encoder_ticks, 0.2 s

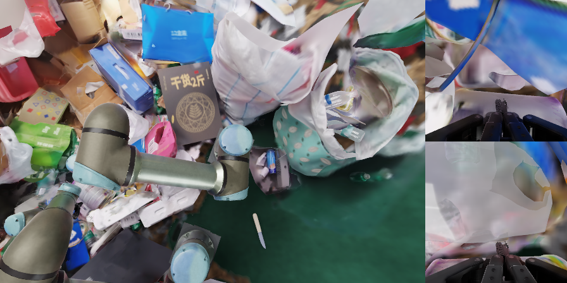R joints 105 -32 99 -162 -81 -59, 566 119 86, 2 18 -98, -97 26 2, 1. L joints 88 -38 99 -145 -104 107, 600 261 135, -10 -24 -97, 95 -31 -2, 0. Camera 12 -14 1308, 8 -21 -98, -94 -35 0
3237,1689,3169,209,1129,1376,1,3047,1610,3171,397,860,3271,0

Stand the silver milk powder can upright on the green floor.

3240,1632,3186,243,1133,1377,0,3044,1558,3182,440,858,3269,0
